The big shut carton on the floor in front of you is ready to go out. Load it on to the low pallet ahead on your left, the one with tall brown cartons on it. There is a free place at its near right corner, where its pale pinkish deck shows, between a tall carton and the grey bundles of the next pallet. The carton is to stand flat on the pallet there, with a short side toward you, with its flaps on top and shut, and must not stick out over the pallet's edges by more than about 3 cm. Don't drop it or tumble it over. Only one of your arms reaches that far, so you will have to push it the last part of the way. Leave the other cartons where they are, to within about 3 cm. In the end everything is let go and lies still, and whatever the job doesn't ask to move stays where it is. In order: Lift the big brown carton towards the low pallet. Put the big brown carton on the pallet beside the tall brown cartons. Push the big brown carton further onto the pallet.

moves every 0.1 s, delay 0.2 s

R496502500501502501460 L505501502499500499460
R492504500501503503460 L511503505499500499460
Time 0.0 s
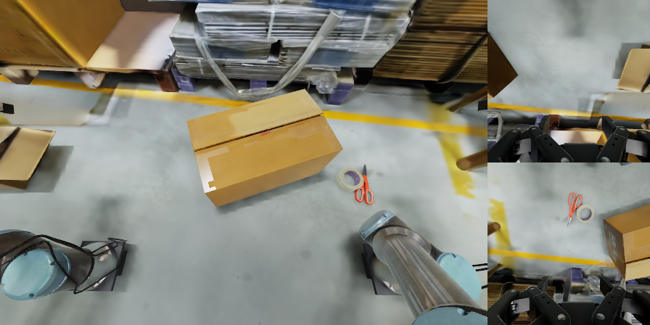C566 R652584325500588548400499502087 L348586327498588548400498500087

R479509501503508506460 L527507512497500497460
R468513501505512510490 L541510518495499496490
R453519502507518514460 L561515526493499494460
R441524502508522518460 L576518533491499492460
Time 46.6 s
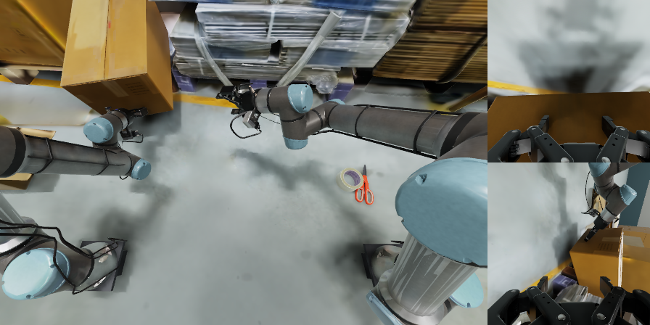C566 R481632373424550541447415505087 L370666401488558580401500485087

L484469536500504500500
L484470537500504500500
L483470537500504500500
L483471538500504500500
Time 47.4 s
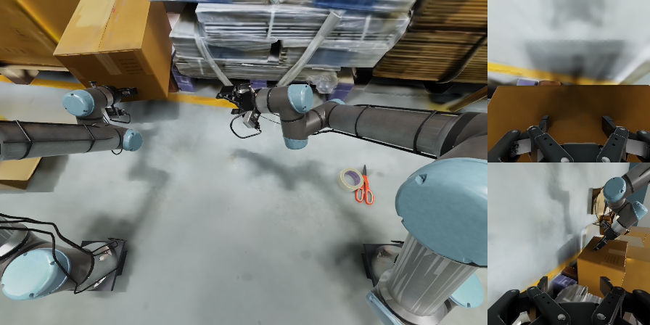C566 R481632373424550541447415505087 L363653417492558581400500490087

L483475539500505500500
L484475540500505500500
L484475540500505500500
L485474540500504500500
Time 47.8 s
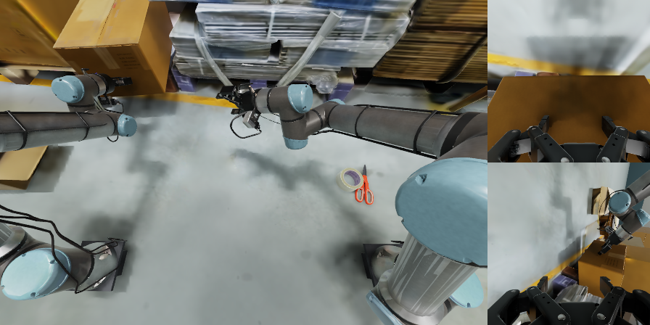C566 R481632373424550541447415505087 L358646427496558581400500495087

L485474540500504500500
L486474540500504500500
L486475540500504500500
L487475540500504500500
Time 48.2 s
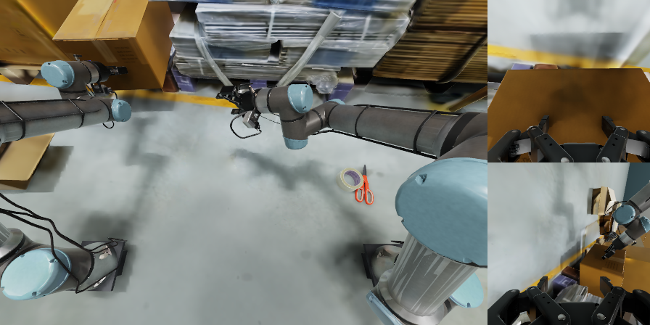C566 R481632373424550541447415505087 L355641435498558581400500498087

L488475540500504500500
L489475540500504500500
L489475541500504500500
L490475541500504500500
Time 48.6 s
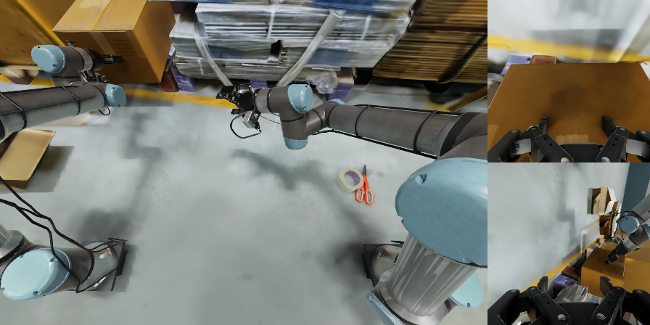C566 R481632373424550541447415505087 L352634446501558581400500502087

L491475541500504500500
L492475541501504500500
L493475541501503500500
L494475541501503500500
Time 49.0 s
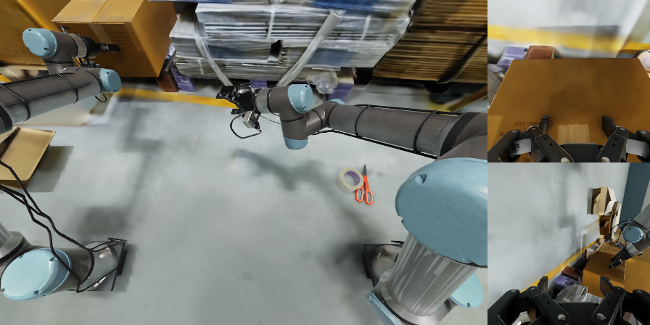C566 R481632373424550541447415505087 L349628456504558581400500505087

L495475541
L496477539500502500500
L497479536
L498482531
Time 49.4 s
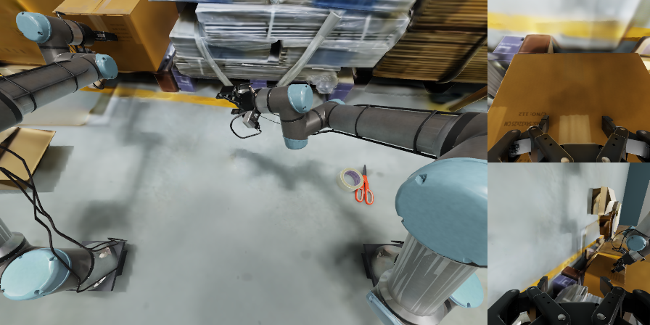C566 R481632373424550541447415505087 L348622465506558581400500507087

L498485526500502500500
L499489520
L499492515
L500495509
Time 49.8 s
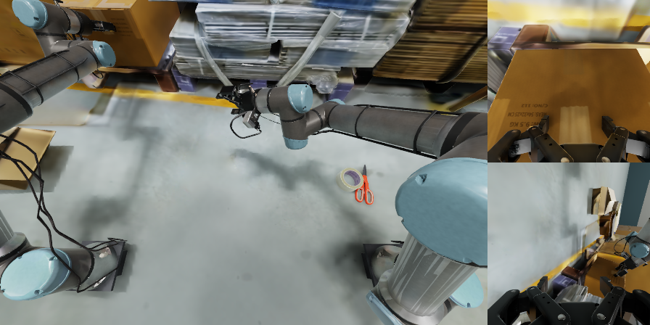C566 R481632373424550541447415505087 L348618473507558581400500508087

L500498506
L500499503
L500500502
hold
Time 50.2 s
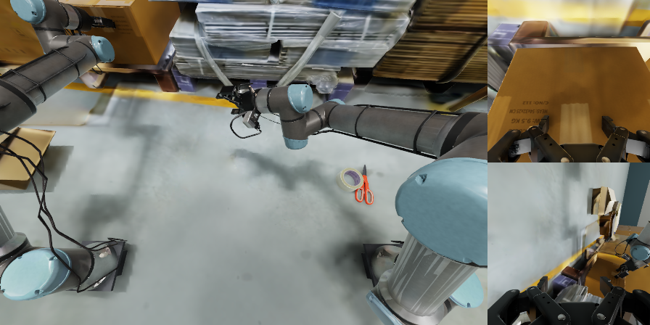C566 R481632373424550541447415505087 L348617474507558581400500509087

hold
hold
hold
hold
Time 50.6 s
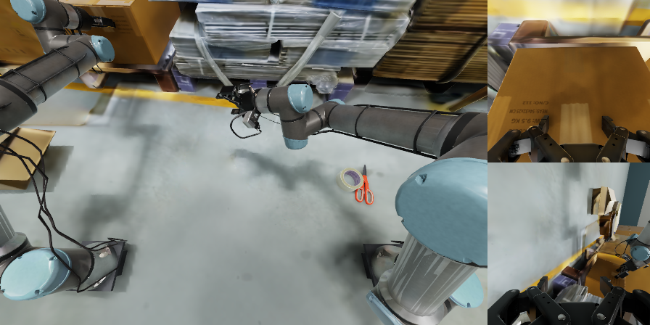C566 R481632373424550541447415505087 L348617475507558581400500509087

hold
L500502500
L500505500
L500509500
L500512499
L500511499
L500512499
L500512499
L500511499
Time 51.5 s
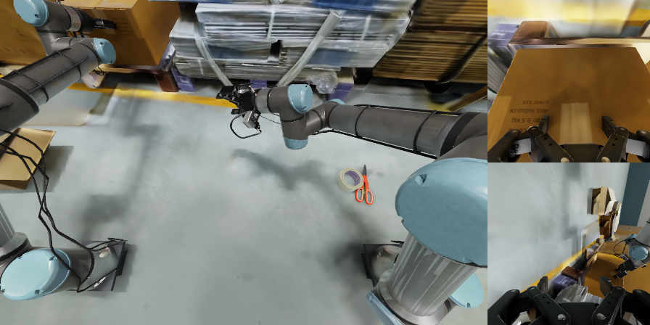C566 R481632373424550541447415505087 L348619475507558581400500509087

L500511499
L500511498
L500511498
L500509498
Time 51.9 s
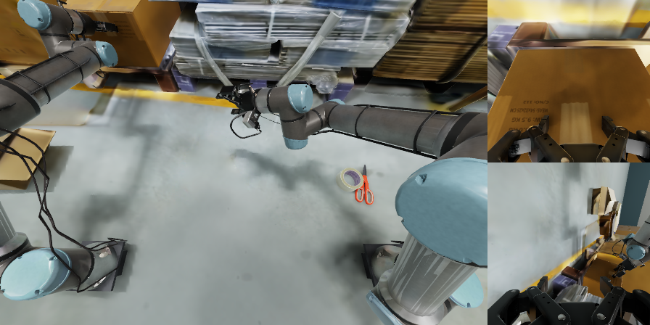C566 R481632373424550541447415505087 L348622475507558581400500509087

L500509498
L500508498
L500508498
L500508498
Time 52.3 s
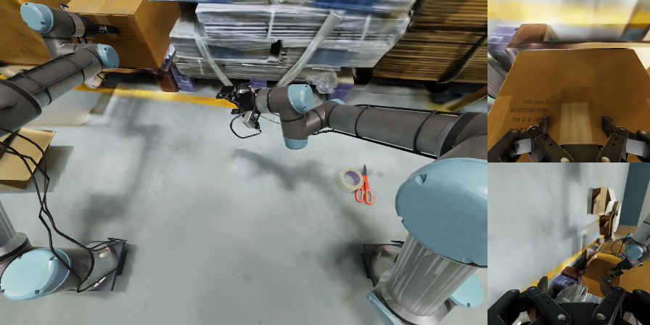C566 R481632373424550541447415505087 L347624474507558581400500509087

L500507499
L500506499
L500505499
L500505498
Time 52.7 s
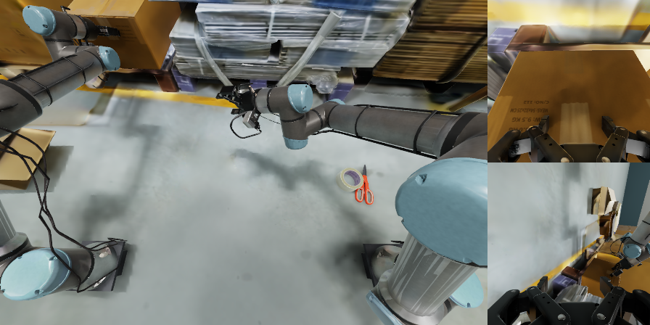C566 R481632373424550541447415505087 L347626474507558581400500509087

L500505498
L500505498
L500505498
L500505498
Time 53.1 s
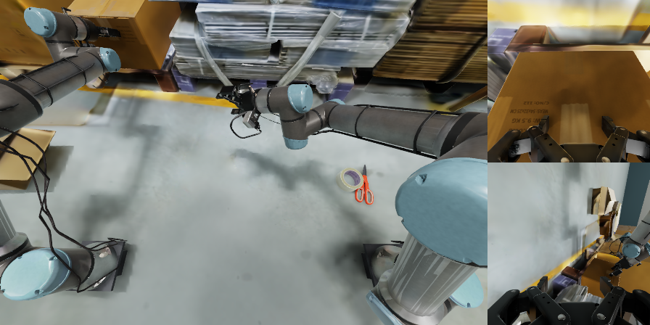C566 R481632373424550541447415505087 L347626474507558581400500509087

L500505498
L500505498
L500505498
L500504497
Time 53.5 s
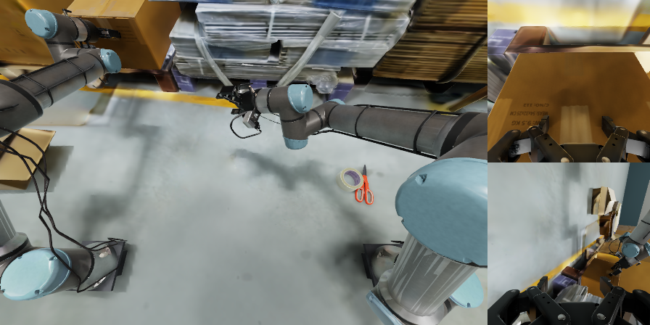C566 R481632373424550541447415505087 L347627474507558581400500509087

L500504497
L500504497
L500503498
L500501498
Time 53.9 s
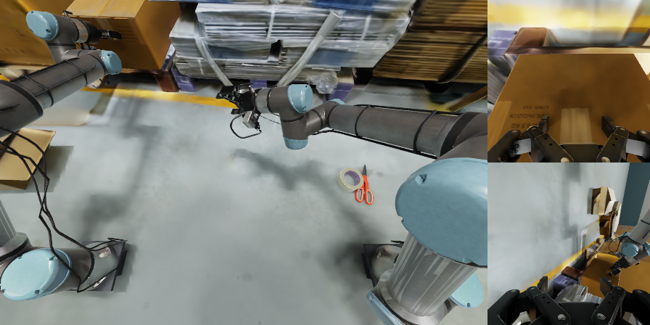C566 R481632373424550541447415505087 L347628473507558581400500509087

hold
hold
hold
hold
